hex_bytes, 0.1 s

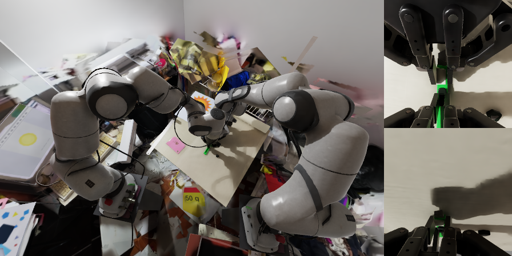R 131 847 410, -38 70 -60, 85 0 -53, 18. L 109 842 375, 0 100 0, 85 0 -53, 11. Camera 864, -1 85 52, 100 1 0

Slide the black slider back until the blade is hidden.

808808801800800800FFF7A180280680080A800FFF
